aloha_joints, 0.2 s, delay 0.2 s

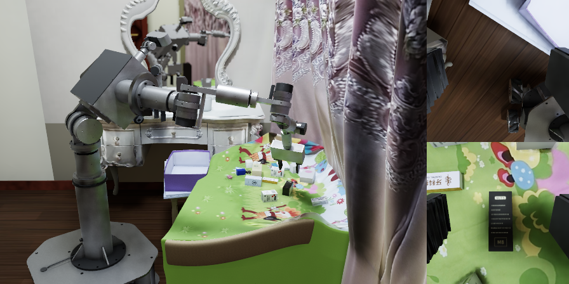R joints 33 16 -7 -76 90 37 -1, 577 -403 132, 44 27 -85, 49 -87 -2, 72. L joints 3 61 -89 -111 -38 147 -42, 351 451 212, -1 0 -100, 3 -100 0, 72. Camera -655 -1512 852, 55 76 -34, 81 -58 0
[0.056, 1.068, -1.554, -1.939, -0.670, 2.562, -0.737, 1.00, 0.575, 0.284, -0.123, -1.319, 1.575, 0.646, -0.024, 1.00]

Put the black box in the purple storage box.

[0.052, 1.074, -1.547, -1.938, -0.668, 2.563, -0.742, 1.00, 0.471, 0.338, -0.123, -1.246, 1.577, 0.571, -0.039, 1.00]
